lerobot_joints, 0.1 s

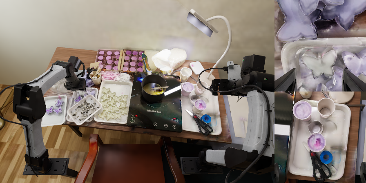R joints -13 77 98 -83 -6 -11, 278 -445 301, 47 -1 -88, -2 -100 0, 98. L joints -14 124 101 -61 0 -11, 428 289 54, 11 -4 -99, -7 -100 3, 55. Camera -119 -38 916, 53 -3 -85, -1 -100 3
{"right_j1.pos": -12.9, "right_j2.pos": 77.3, "right_j3.pos": 98.4, "right_j4.pos": -83.3, "right_j5.pos": -5.9, "right_j6.pos": -10.6, "right_grip.pos": 100, "left_j1.pos": -14.0, "left_j2.pos": 123.9, "left_j3.pos": 101.0, "left_j4.pos": -60.9, "left_j5.pos": 0.4, "left_j6.pos": -10.5, "left_grip.pos": 56}

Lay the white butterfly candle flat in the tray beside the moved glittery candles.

{"right_j1.pos": -12.9, "right_j2.pos": 77.3, "right_j3.pos": 98.4, "right_j4.pos": -83.3, "right_j5.pos": -5.9, "right_j6.pos": -10.6, "right_grip.pos": 100, "left_j1.pos": -14.3, "left_j2.pos": 123.3, "left_j3.pos": 101.7, "left_j4.pos": -60.7, "left_j5.pos": -0.7, "left_j6.pos": -10.8, "left_grip.pos": 57}
